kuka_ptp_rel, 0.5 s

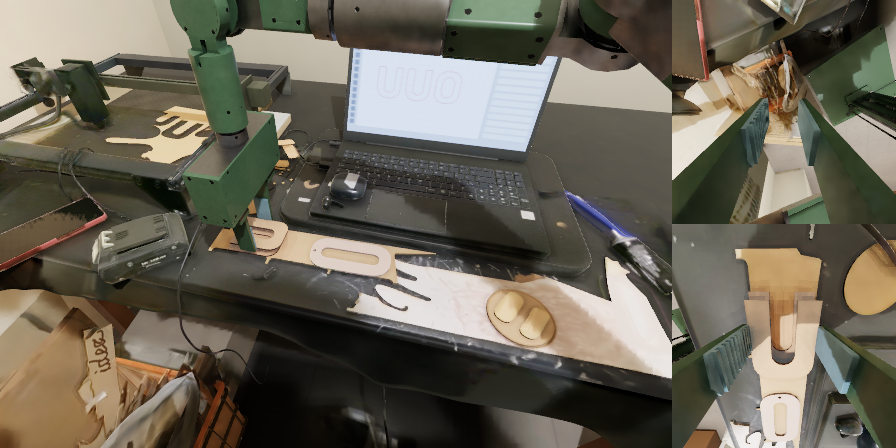R joints 26 116 -14 -45 124 89 -7, 488 109 31, 0 0 -100, 96 -27 0, 58. L joints -30 43 -28 -121 -137 117 -57, 338 376 126, 1 0 -100, -57 -82 -1, 27. Torso joints 411. Base. Head -3 44. Camera 141 -6 377, 71 -2 -70, -3 -100 -1

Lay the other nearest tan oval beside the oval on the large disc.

R: PTP_REL {A1 -1.49, A2 1.21, A3 0.78, A4 1.36, A5 -2.10, A6 0.25, A7 -0.15}
R: GRIP(46.9)
L: GRIP(25.7)
